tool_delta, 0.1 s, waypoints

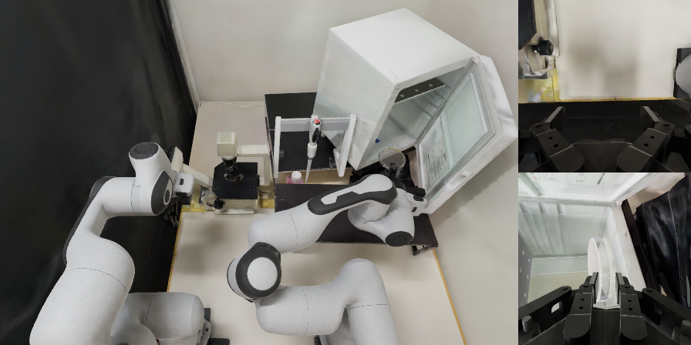R 453 856 572, 28 31 91, -10 95 -29, 20. L -301 864 418, -1 100 -3, -1 -3 -100, 85. Camera 1177, -2 83 55, 100 3 0

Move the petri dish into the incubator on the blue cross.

R504488526501496498490
